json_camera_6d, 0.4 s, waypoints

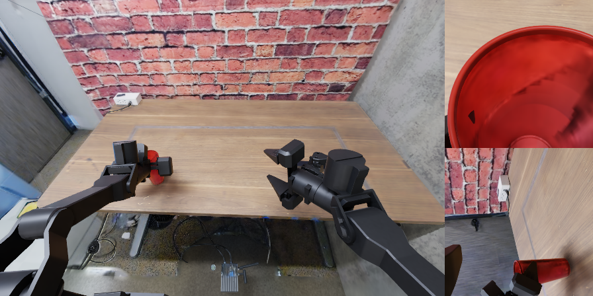R 128 47 504, -57 -34 75, 22 82 53, 86. L -264 56 680, -5 -16 99, 100 -7 5, 65. Camera 637, -1 -69 -73
{"right": {"position": [0.128, 0.047, 0.504], "rotation": [0.792, -0.466, 0.394, 0.218, 0.819, 0.531], "gripper": 0.086}, "left": {"position": [-0.264, 0.056, 0.680], "rotation": [-0.057, -0.985, -0.161, 0.997, -0.065, 0.045], "gripper": 0.065}}

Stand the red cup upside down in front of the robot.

{"right": {"position": [0.104, 0.055, 0.507], "rotation": [0.800, -0.327, 0.503, 0.010, 0.846, 0.534], "gripper": 0.086}, "left": {"position": [-0.264, 0.039, 0.663], "rotation": [-0.056, -0.984, -0.169, 0.997, -0.064, 0.044], "gripper": 0.061}}
